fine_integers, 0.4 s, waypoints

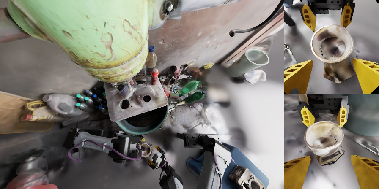R -137 -84 -246, 50 71 -49, 82 -57 1, 92. L -86 21 -240, -40 -63 -66, -84 54 0, 93. Camera 64 -13 569, 37 4 -93, 4 -100 -3
-13724,-8363,-24627,-20991,-11050,-12413,9213,-8566,2093,-24022,11327,-20583,5052,9300

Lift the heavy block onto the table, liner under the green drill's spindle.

-14479,-7763,-24169,-20218,-10554,-12699,9290,-8866,1915,-23903,10880,-20516,5132,9300
